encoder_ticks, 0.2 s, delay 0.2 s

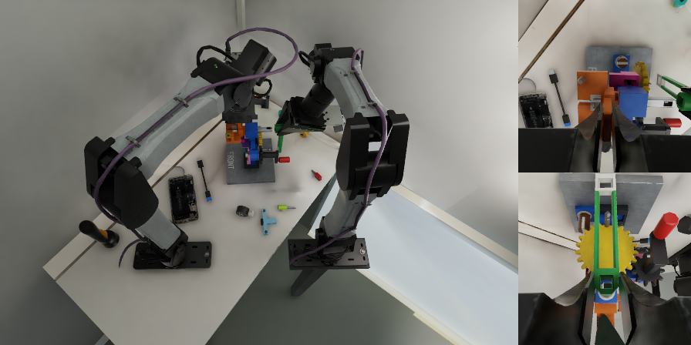R joints 5 97 83 -76 -20 91, 297 -87 161, -2 35 -94, -100 -7 -1, 24. L joints -39 88 86 -61 -23 -36, 294 26 210, 57 3 -82, 4 -100 -1, 8. Camera -192 -8 837, 47 -2 -88, -2 -100 1
2105,3147,2995,1186,1816,3083,24,1604,3051,3030,1356,1791,1640,8

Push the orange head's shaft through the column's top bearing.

2111,3133,2978,1200,1811,3105,11,1604,3051,3030,1356,1791,1640,0
